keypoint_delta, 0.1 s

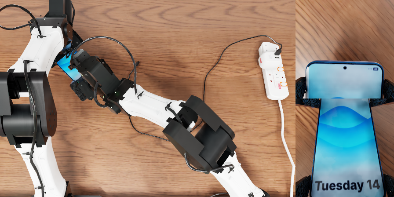R -197 821 369, -55 63 55, 71 1 70, 76. L -281 817 453, -30 91 28, 71 2 70, 76. Camera 889, 0 94 34, 100 0 0

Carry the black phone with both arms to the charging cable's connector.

R512481498517491546532489513 L530492517521498499507500531
